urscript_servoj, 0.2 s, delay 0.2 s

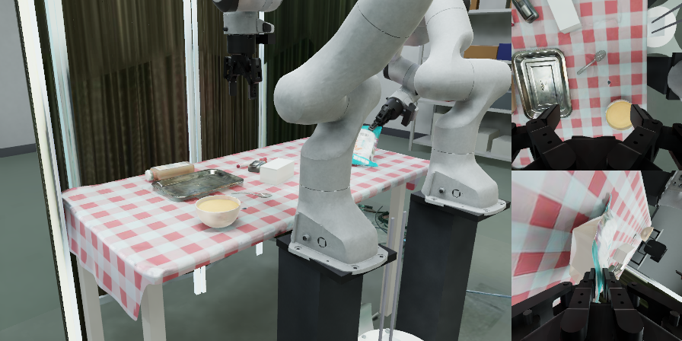R joints -30 38 -14 -103 45 83 40, 443 -441 110, -3 89 -46, -47 39 79, 9. L joints 0 -40 -1 -154 -1 113 44, 330 244 305, -1 0 -100, -100 -1 1, 85. Camera -651 904 468, 77 -56 -30, -58 -81 0
servoj([-0.5278, 0.6708, -0.2510, -1.8021, 0.7896, 1.4549, 0.6907]) # right
rq_move(228) # right
servoj([-0.0013, -0.6950, -0.0101, -2.6799, -0.0158, 1.9689, 0.7751]) # left
rq_move(0) # left

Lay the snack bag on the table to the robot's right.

servoj([-0.5290, 0.7158, -0.2459, -1.7489, 0.7658, 1.4294, 0.6942]) # right
rq_move(255) # right
